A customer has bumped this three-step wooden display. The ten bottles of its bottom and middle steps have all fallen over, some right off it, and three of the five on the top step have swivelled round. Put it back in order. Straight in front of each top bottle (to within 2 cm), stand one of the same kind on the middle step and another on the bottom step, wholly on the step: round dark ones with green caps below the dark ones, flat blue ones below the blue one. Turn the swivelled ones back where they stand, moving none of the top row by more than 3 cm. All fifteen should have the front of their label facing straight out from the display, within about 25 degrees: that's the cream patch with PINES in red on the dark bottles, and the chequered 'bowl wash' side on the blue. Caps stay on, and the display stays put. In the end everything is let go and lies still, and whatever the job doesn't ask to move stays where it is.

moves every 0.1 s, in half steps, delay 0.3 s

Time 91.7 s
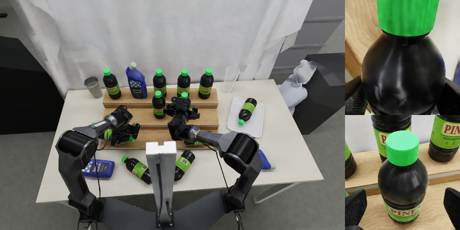C556 R518693391518550585598499480087 L435724367466594509478502402065

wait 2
R498502496496496496500 L502496502504498496490
R496504492494492492500 L504492504507496490490
R495508482491484483500 L506484508513490481490
R493512476487476477500 L505480514517484475490
R490516467485470473500 L501476520522480469490
R488518463484466471500 L497472524526476465490
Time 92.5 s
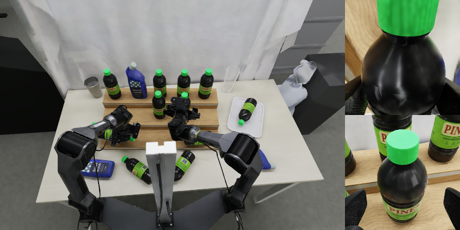C556 R518693390517551584598496482087 L436723367469594511479505402065

R486520461484464469500 L496468528528474463490
R486520459482462469500 L496466532530474464490
R486522459484462469500 L496464536530474464490
R486522459484462469500 L496462538532474464490
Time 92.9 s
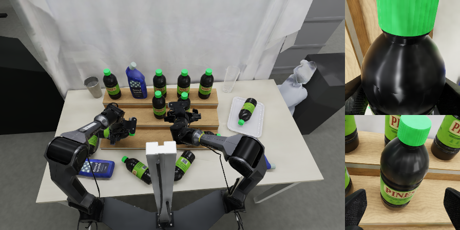C556 R517695384513556582597477501087 L436717370484597520495519402065

R488522459484462471500 L494460540534472464490
R488520457484462471500 L494458542536472464490
R488520457484462471500 L492454546536470464490
R486522457484462471500 L489452547538470464490
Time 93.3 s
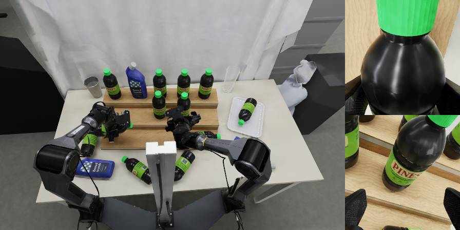C556 R517699377507562578589461522087 L435711374498595532514532406065

R488522457486462471500 L485450549538468464490
R488522457486460471500 L483450551538466466490
R488522457486460471500 L481448551540464468490
R488522457486460471500 L477448551540462470490
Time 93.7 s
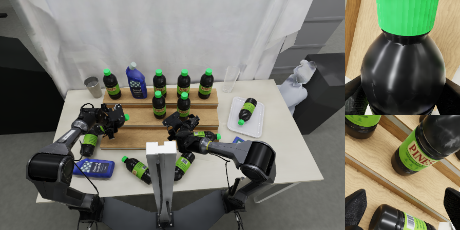C556 R516701371504567574577451541087 L434706377508590544533539414065

R488522457485460473500 L475448551540460470490
R488522457485460473500 L471448553540458470490
R488522457485460473500 L469448552540454472490
R490524457485460473500 L465450552540452472490
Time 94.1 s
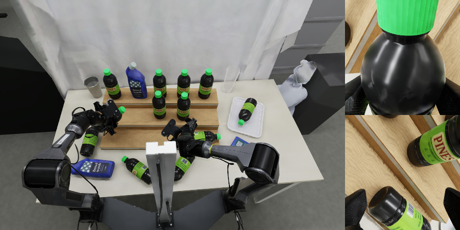C556 R516705364501572569556443559087 L433701382514581558553543427065

R490524457485460473500 L465452550540450472490
R492524458485460473500 L465454548540450472490
R492522458485460473500 L465456546539450474490
R494522458487460473500 L465458546537452474490
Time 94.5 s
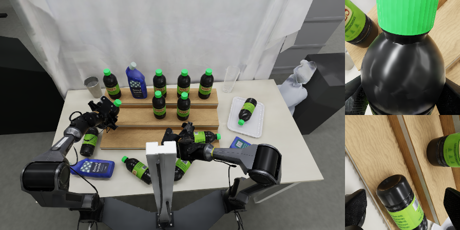C556 R515709356500578562529441575087 L430696388511568573576542449065

R496522458487462473500 L464462544537452474490
R496522458487462473500 L464468542537452474490
R498524460485462473500 L466472540537454476490
R498524460485462473500 L466474536537452476490
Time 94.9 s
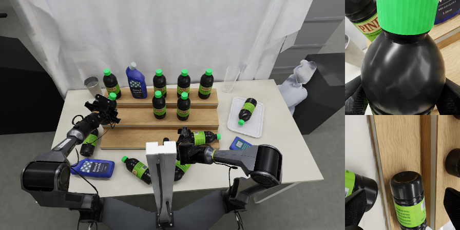C556 R515712350499582557504444582087 L428693392503557582588537471065

R498524460485460473500 L464478534537450474490
R498526460485460473500 L462480530535448476490
R500528462486460471500 L465484526533446478490
R500532462486462471500 L465486522531446480490
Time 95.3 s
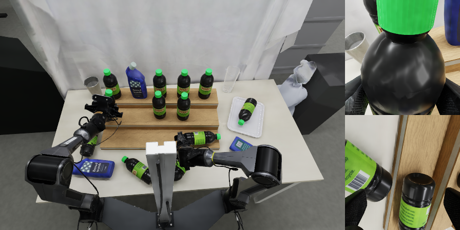C556 R515715343500586550478451584087 L426692397492547588596526495065

R500534462486460471500 L469484520531446480490
R500534464484460471500 L473482519531448482490
R500534466484460471500 L479482517529456488490
R500534468484460471500 L483486513524464493490
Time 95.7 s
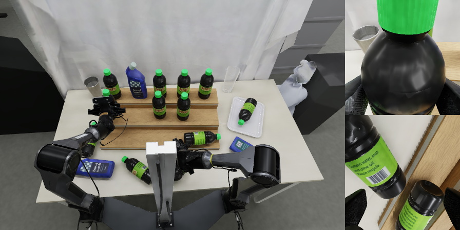C556 R515718337503590544453462580087 L425695400477541588597512520065

R497530474485462473500 L481496509520476499490
R495526480487466475500 L478500507518482503490
R493520486491474481500 L476498505516486505490
R492514492495484490500 L480494503512490507490
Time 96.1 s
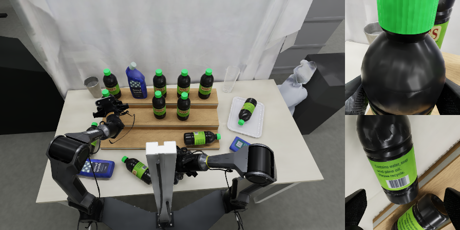C556 R516723332508592538431478569087 L426698402465537586593501538065

R492508496496492496500 L484492501510494507490
R492504498 L486492501508494508490
R492504498 L486496499506496506490
R492504500 L488500499504496506490
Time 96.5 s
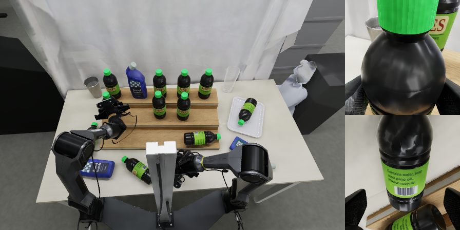C556 R517725330512593535420489559087 L425702402463537585591498541065

R492504500 L488504499504496506490
R494504500 L488504499504496506490
R496502500 L488504499504496506490
L488504497504496506490
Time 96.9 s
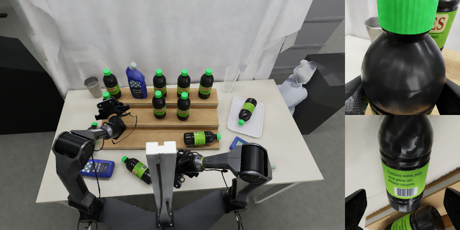C556 R516726329513593535420489558087 L426702402463537585591499541065

L488504497504496504490
L488504497502496504490
L488504497
L490504497
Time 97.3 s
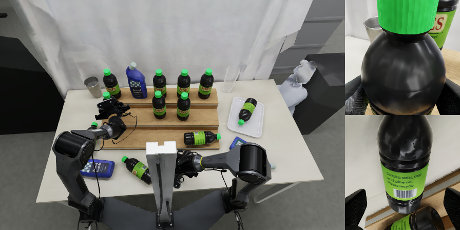C556 R516726329513593534420489559087 L426702402463537585592499540065

L492502498
L492502498
L494502498
L494502498
